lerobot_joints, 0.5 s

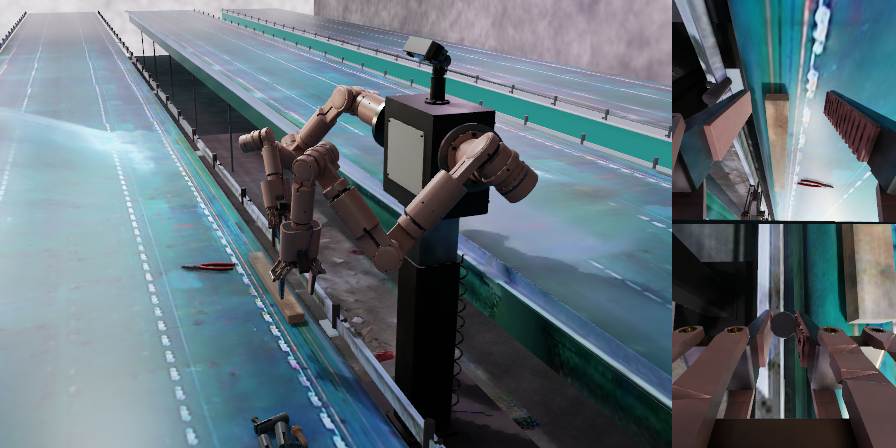R joints -74 56 92 -116 76 103 -44, 317 -232 42, 0 50 -87, 100 -1 -1, 19. L joints -134 -94 100 -102 -35 130 -141, 432 253 110, 0 -26 -97, 100 -1 0, 63. Camera 856 1674 819, -32 -88 -34, -94 35 0
{"right_j1.pos": -74.3, "right_j2.pos": 56.4, "right_j3.pos": 91.6, "right_j4.pos": -116.4, "right_j5.pos": 75.5, "right_j6.pos": 102.9, "right_j7.pos": -43.9, "right_grip.pos": 24, "left_j1.pos": -134.0, "left_j2.pos": -94.3, "left_j3.pos": 100.4, "left_j4.pos": -101.9, "left_j5.pos": -34.8, "left_j6.pos": 129.5, "left_j7.pos": -140.6, "left_grip.pos": 77}

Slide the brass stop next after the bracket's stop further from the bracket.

{"right_j1.pos": -75.0, "right_j2.pos": 56.0, "right_j3.pos": 91.8, "right_j4.pos": -116.1, "right_j5.pos": 75.5, "right_j6.pos": 102.1, "right_j7.pos": -44.8, "right_grip.pos": 0, "left_j1.pos": -134.0, "left_j2.pos": -94.3, "left_j3.pos": 100.4, "left_j4.pos": -101.9, "left_j5.pos": -34.8, "left_j6.pos": 129.5, "left_j7.pos": -140.6, "left_grip.pos": 79}
